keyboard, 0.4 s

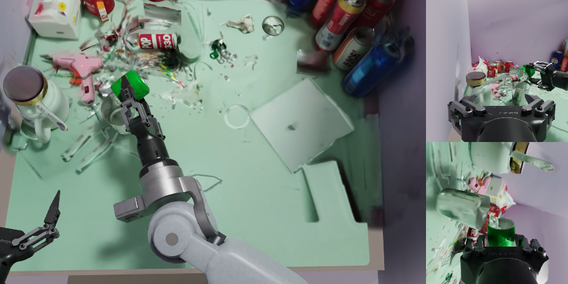R -108 712 302, -33 20 92, -33 -94 9, 54. L -259 670 110, 16 29 94, 99 -2 -16, 102. Camera 843, 6 96 27, 100 -6 0

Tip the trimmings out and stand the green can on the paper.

R> a8 s4 i6 q3 l10 x13
